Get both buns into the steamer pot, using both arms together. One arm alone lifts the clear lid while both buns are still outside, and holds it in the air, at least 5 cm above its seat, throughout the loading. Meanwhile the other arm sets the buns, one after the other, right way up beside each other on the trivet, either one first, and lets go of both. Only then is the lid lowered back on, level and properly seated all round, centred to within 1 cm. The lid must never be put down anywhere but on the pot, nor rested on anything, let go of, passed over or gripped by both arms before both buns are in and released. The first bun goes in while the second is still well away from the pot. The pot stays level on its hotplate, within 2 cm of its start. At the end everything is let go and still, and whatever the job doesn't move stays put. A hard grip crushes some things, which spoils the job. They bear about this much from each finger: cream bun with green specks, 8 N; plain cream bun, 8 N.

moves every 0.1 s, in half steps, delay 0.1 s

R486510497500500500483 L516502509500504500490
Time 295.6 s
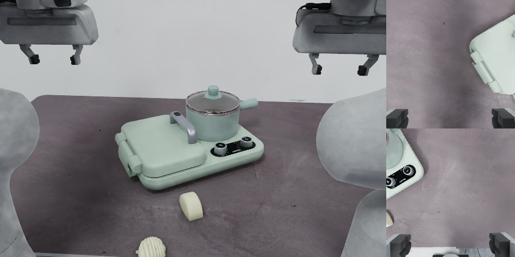C530 R576562408499600498600501494079e568479293 L426560420501600503600499493078e418479303

R470522494500500500483 L533506518500510500490
R431550486500496500500 L578514540500524500500
R395578477500492500508 L617522562498538500505
R362604467500486500500 L654534582494554500500
R348620462500480500500 L673542597492566500500
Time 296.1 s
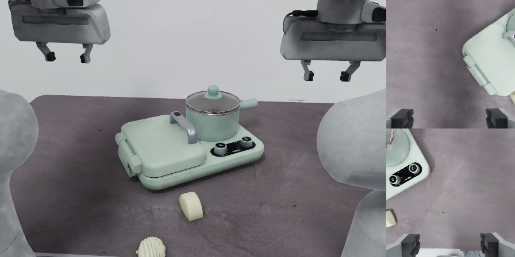C530 R568567407499600499600501498061e568479294 L435560424501600506598501482068e418478307

R344626460500476500500 L680548607490574501500
R346628460498474500500 L680550611490578501500
R348628462498472498500 L680550611490578501500
R348628464496472498500 L678548611490580503500
R346630466494472498500 L678546609492578502500
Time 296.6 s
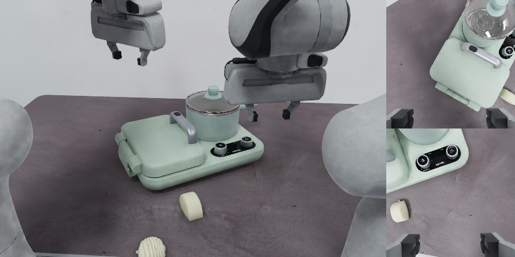C530 R539587401500600502599500516061e570476302 L467565440501600504580502440068e423472334

R344632464494472500500 L676546609494578504500
R348630466492476500500 L674550607494574504500
R348626470492480502500 L674556605496570504500
R369616479492486500500 L661578588494556504500
R387606484492492502500 L648598572494544506500
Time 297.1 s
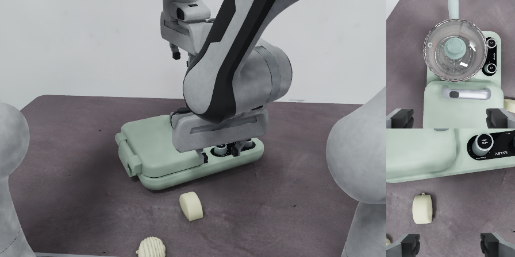C530 R513607394501600504594498534061e561473328 L498572456502600502545501411068e435478362

R421588490490498503500 L607614551494528506500
R448572497492500502500 L572618534496516504500
R470548500494502502500 L539598524498510502500
R484530503 L517574519
R490516501 L507540514
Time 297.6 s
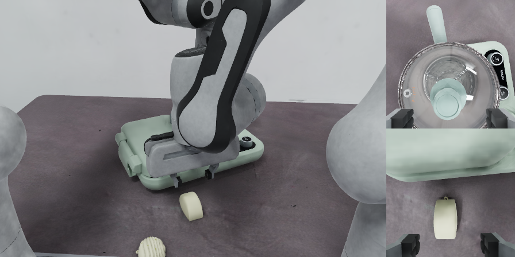C530 R502619392500600501593500536061e554477349 L515591463501600499532499405068e445489379

R492510498 L505516512
R492508496 L503504510
R492510496 L503502510
R494510496 L502506508
R496508498 L500506506
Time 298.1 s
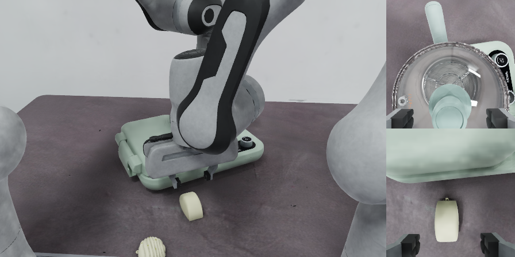C530 R501620392500600501593500536061e553477351 L516593464501600499532499405068e446491381

R498508500 L502508504
R498504500 L502508504
L504508504
L504506504
L504502502
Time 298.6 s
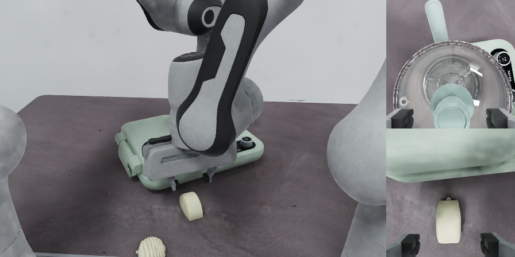C530 R500621392500600500594500535061e553478352 L515594464500600500530500405068e446491382

hold
hold
hold
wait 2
R498512500 L498500496500500500484
R496528498 L500500494500500500484
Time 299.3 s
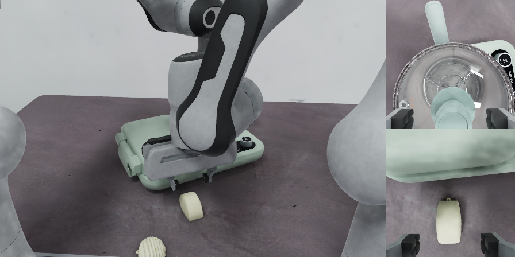C530 R500621392500600500594500535061e552478352 L516594464500600500530500405068e446491382

R496550498 L500500494
R494568498 L500500494500500500508
R494570500 L500500494
R494564502 L498500496
R494550504 L498500496
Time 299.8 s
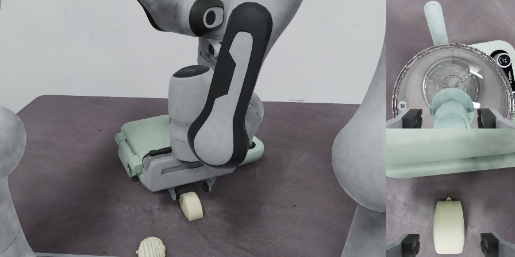C530 R500627391500600502593500536061e549481358 L516594464500600500530500405051e447491382

R494536506 L498500496
R494524506 L498500496
R494516506 L498500496
R496510506500500500473 L498500496500498500474
R496506504500500500473 L498498496500498500474
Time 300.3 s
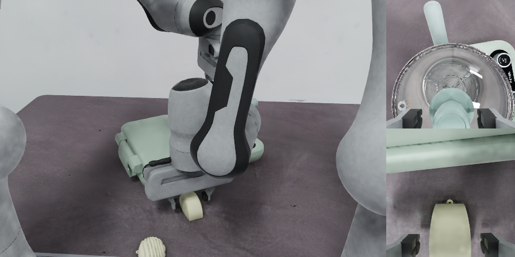C530 R500634391500600500593500536061e544486364 L516594464500600500530500405051e447491382

R498504504500500500486 L498498496500498500489
R498504504500500500505 L498498498500498500493
R498504504 L498498498500498500493
R498504504 L498498498500498500493
R498504504
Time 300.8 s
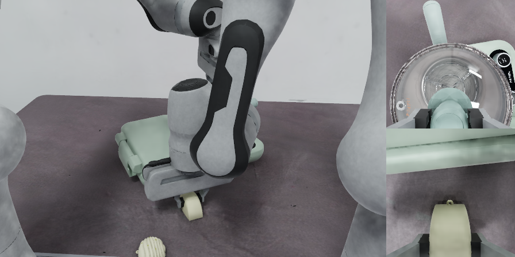C530 R500634391500600500593500536032e544486364 L516595464500600500530500405033e447491382

R498500502 L498496498
R500494500 L498494498
R500484500 L498490498
R500474500 L498484498
R502458500 L498474498
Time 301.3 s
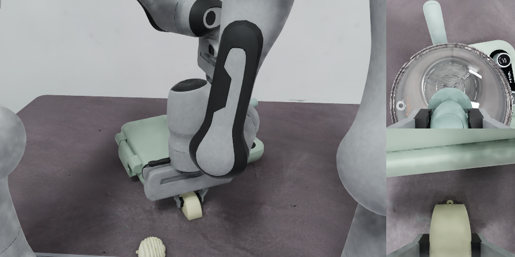C530 R499635392500600500593500536032e544486365 L516595464500600500530500405033e447491382

R506444500 L498464498
R512426501 L498448498500500500482
R518412503 L498436496
R524400503 L476414495
R532392500502496496500 L456398494
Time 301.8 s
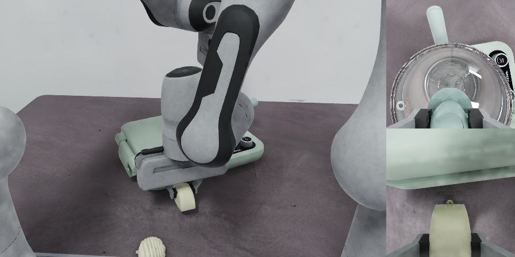C530 R496629393498600499594502534032e548483362 L516591464500600501530501405033e446490380

R538386508502496496500 L402404493
R545382516504496494500 L353418490
R550388539504496494500 L313446486
R551394559504496494500 L295464481
R549412590 L301476476
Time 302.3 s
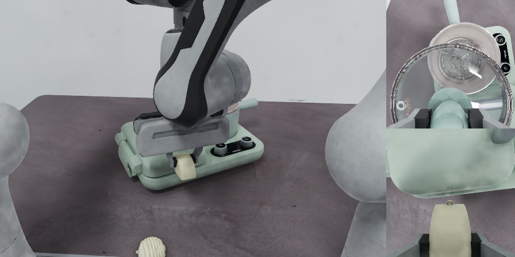C530 R497609398499600500594501534032e555475344 L495578465498600501532501405033e437482371

R546428612 L314480476500504496490
R543446634 L349482478500504494490
R542460648 L375480480500504494490
R538470662494496498500 L415480486502506494490
R535476670492494500500 L445482491502506494490
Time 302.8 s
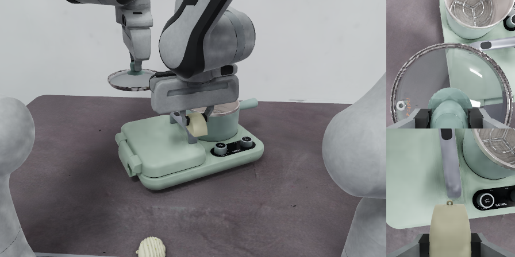C530 R504595421500600503594499533032e559475343 L461577462497600499533500406033e428476360

R531482677492494500500 L478484495502506494490
R527484677492494500500 L498484498502506494490
R522500655492494500500 L506484502502506494490
R515514633492494500500 L508484504502506494490
R509528588494492500500 L508484504502506494490
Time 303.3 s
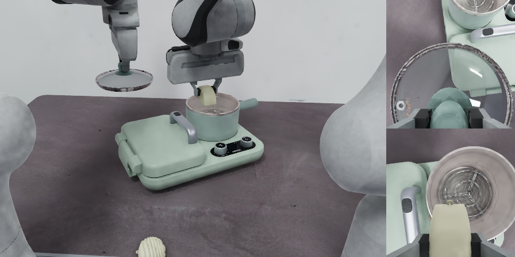C530 R510591453500600503595499533032e560480361 L455576461497600499533500406033e426475357

R503534552494492500500 L508484504502506494490
R499522520494492500500 L506484502500504496490
R498504504496492500500 L504488502
R500490498498492500500 L502492502
R502482496498494500500
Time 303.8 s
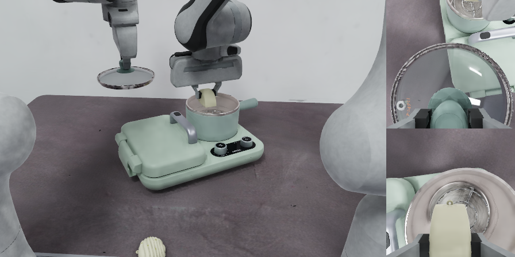C530 R511598462500600501594499533032e559487372 L456575461500600501531501405033e426475356

R502482496498494502500
R502484494498494502500
R502484492498494500500
R502486492
R504488492
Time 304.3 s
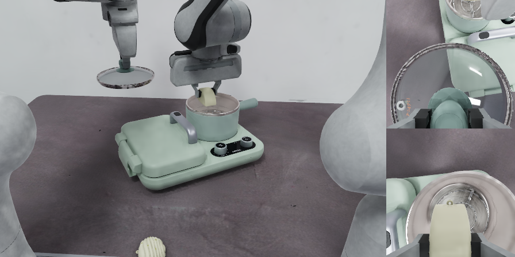C530 R511597463501600501594499535032e559487372 L456574461500600500531500405033e426474356

R504492494
R504496496 L500502502
R502500494 L500504502
R500504494 L500504502
R500504494 L500504502
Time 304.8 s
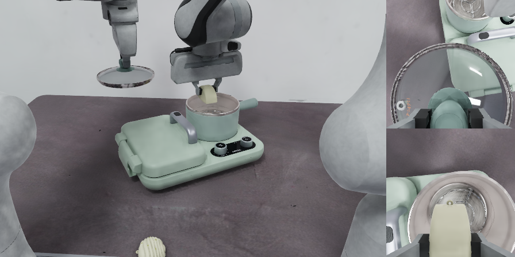C530 R511596463501600500593499536032e560486371 L456574461500600500531500405033e426474356

R500504494 L500504502
R500504496 L500504502
L500504502
L500504502
L500504502
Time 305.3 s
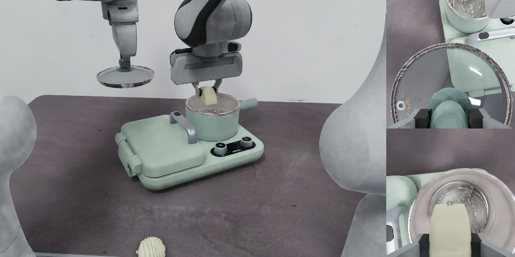C530 R511596462501600500593500536032e560486371 L456574461500600500531500405033e426474356

L500504502
L500502502
hold
hold
hold
hold
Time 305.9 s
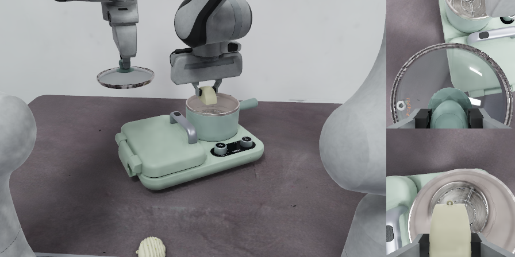C530 R511596462500600500593500536032e560486371 L456574461499600499531499405033e426475356

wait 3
R498518502
R496536506
R496560506
R495580510
R495582512
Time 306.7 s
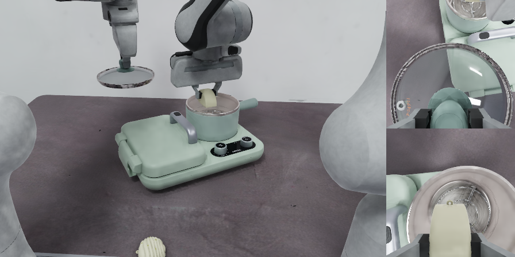C530 R511599461499600500593501536032e560486372 L456574461500600499531500405033e426475356

R495576514
R495558514
R495544514
R495530516
R495524516
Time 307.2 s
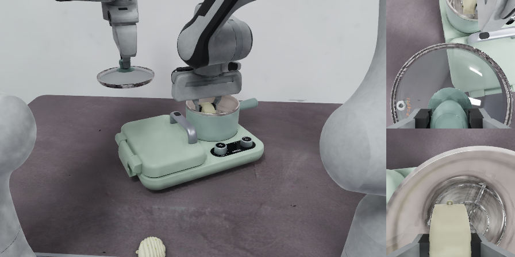C530 R511608461498600499593502536032e559490377 L456574461500600499531500405033e426475356

R495520516502500496514
R495518516502500496514
R495518516502500496507
R495518516
R495518516
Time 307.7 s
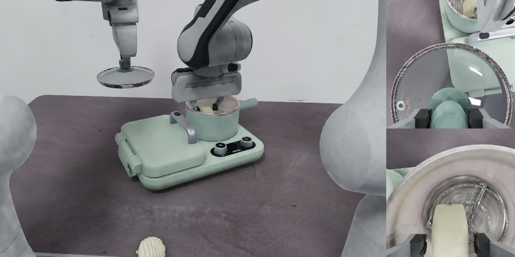C530 R511609461498600499593502536047e559490377 L456574461500600499531500405033e426475356

R495518514
R497506510
R498492502
R502468500
R508448496
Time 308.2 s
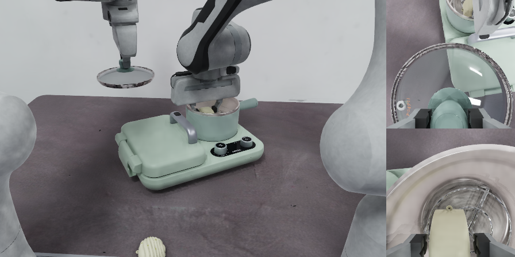C530 R510611462499600500593501537046e558492378 L456574461500600499531500405033e426475356

R512422495
R518400493
R503406446498502498532
R487420399496500500532
R468456341496496502520
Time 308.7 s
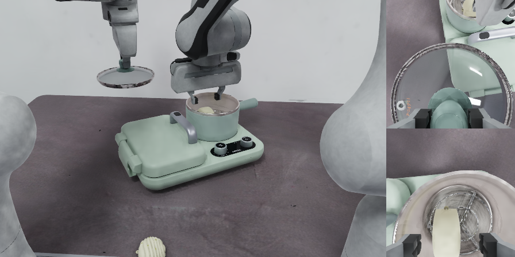C530 R510601463501600502593499536068e558488373 L456574461500600499531500405033e426475356

R459484298496492500500
R460504278498488500500
R462510274498486500500
R468512277500486500500
R473510283502486498500
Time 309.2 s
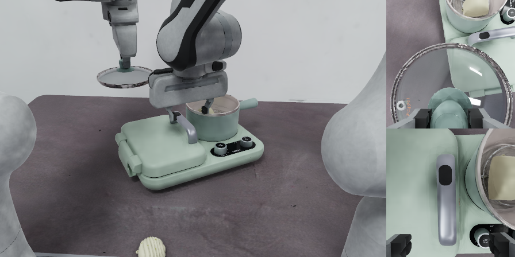C530 R498601432499600499590501544078e556480358 L456574461500600499531500405033e426475356

R475516291502486498500
R475522295504486498500
R478538303504486500500
R480552309504486500500
R483568321502488498500
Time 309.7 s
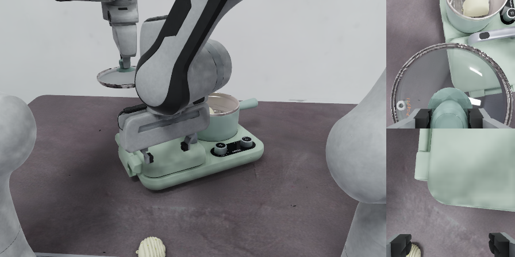C530 R487606398499600499584501554078e554476345 L456574461500600500531500405033e426475356

R485580335502490498500
R487580360500494498500
R488580380
R494566416
R499552444
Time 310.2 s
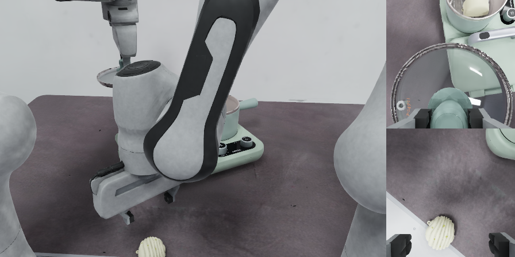C530 R480619366499600502579500561078e547478346 L456574461500600500531500405033e426475356

R507532472
R506516492
R506506502
R506502504
R506500502
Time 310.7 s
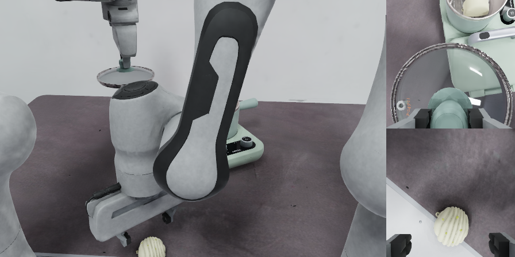C530 R480624360499600500580501561078e542480350 L456574461500600500531500405033e426475356

R506502500
R506502500
R506502500
R506502500
R506500500
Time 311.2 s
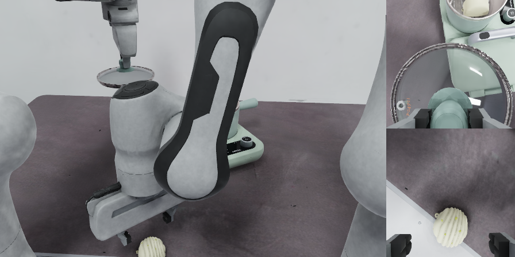C530 R480624361499600500580501560078e542481350 L456574461500600500531500405033e426475356

R506500498
R506500498
R506500498
R504508496500472498500
R504516496500444498500
R502524496500414500500
R500528500498398500500
R494530504498390500500
R488530507496388502500
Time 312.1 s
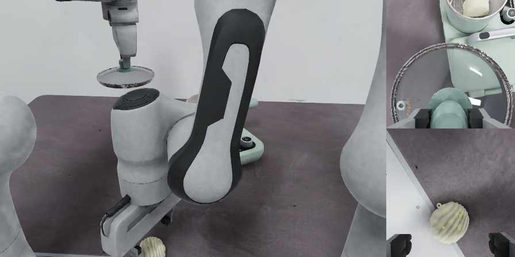C530 R482627359501600501549498587078e541482353 L456574461500600500531500405033e426475356

R485534511496398502500
R485538511494410504500
R485540513494440504500
R483542511494466504500
R483536511496482504500
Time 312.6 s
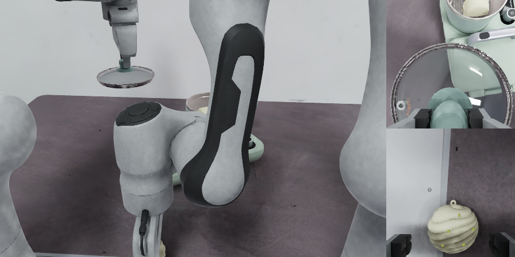C530 R483633359501600501497499600078e538486359 L456574461500600500531500405033e426475356

R480530507498490504500
R480522505498494504500
R478514503
R480508505500498504477
R480504505500498504477
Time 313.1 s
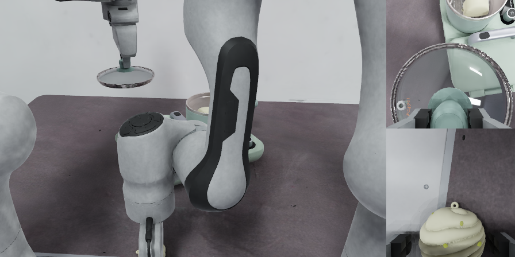C530 R483638359501600500491501600078e534490363 L456574461500600500531500405033e426475356

R480500505500500504490
R480500505
R482500505
R482500505
R484500505
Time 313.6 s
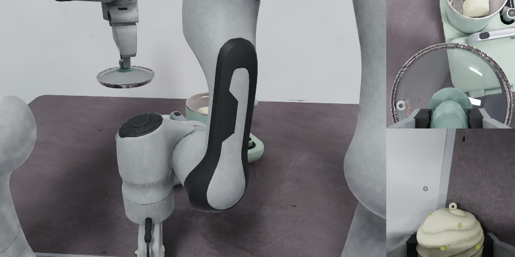C530 R482638359501600500491500600053e534490363 L456574461500600500531500405033e426475356

R490482507
R496462508
R512424535500498500500
R529386567
R562372615504490498500
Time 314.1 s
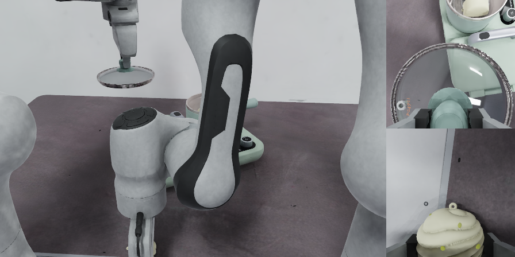C530 R477634361498600497492503600053e537489362 L456574461500600500531500405033e426475356

R594372645508486496500
R617392662510484493500
R622410660509482489500
R618422654507482490500
R610426649505480490500
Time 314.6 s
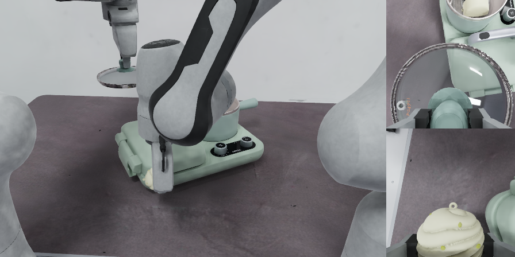C530 R484614386495600498487502599053e555478353 L456574461500600500531500405033e426475356

R598424647504480492500
R588422648502480492500
R586428652500482494500
R584434654496482494500
R584456658496482496500
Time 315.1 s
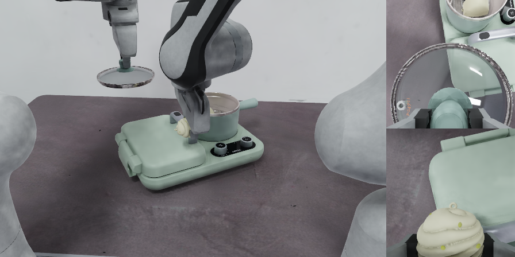C530 R501599420498600502476497597053e560476348 L456574461500600500531500405033e426475356

R581476662494480496500
R572508660492482500500
R566532659488482503500
R555544639488486503500
R544544620488488503500
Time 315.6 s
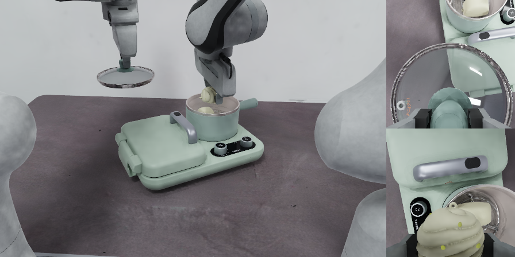C530 R517594451501600505469496595053e567480362 L456574461500600500531500405033e426475356

R529532587490490503500
R515518559492492500500
R504504530494492500500
R499494510496490498500
R498490498498490498500
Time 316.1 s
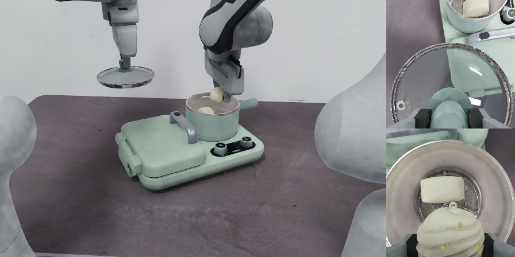C530 R522601467499600501468498595053e573489377 L456574461500600500531500405033e426475356

R500488492498490496500
R502490492498492496500
R504490492496492496500
R504490494498494498500
R504490496
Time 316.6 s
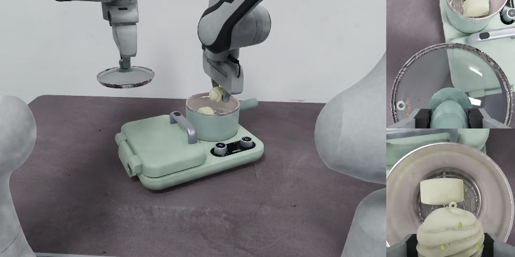C530 R522600467500600500466500594053e573490377 L456574461500600500531500405033e426475356

R504492496
R504492494
R502494494
R502496494
R500498494
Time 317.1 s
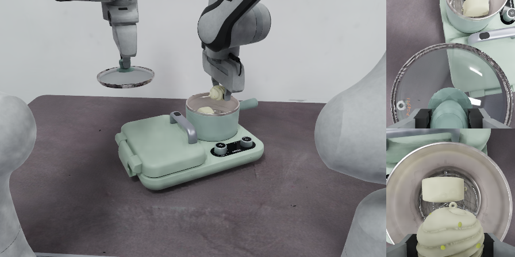C530 R522599467500600500464500593053e572489377 L456574461500600500531500405033e426475356

R500500492
R500502492
R500502492
R502502494
hold
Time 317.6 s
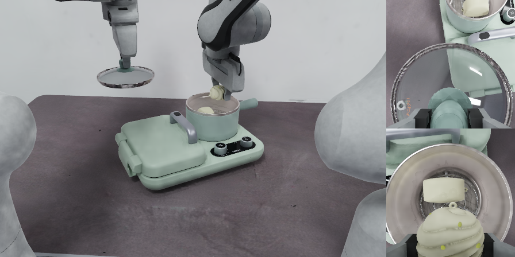C530 R522599467500600500464500593053e572489377 L456574461500600500531500405033e426475356

hold
hold
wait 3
R504516506504498494500
R509530510505498486500
R511550511509498478500
